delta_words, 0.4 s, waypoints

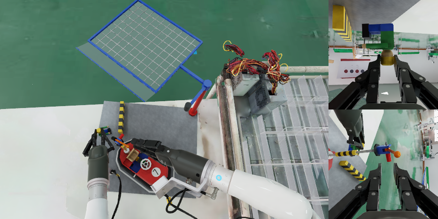R -67 637 116, -84 39 39, -24 -90 38, 20. L -244 829 202, -20 45 87, -97 2 -23, 22. Camera 918, 4 94 34, 100 -4 0

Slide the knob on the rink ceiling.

R right 0 tipaway 0 open 1 L left 2 up 6 near 2 tipaway 0 close 22
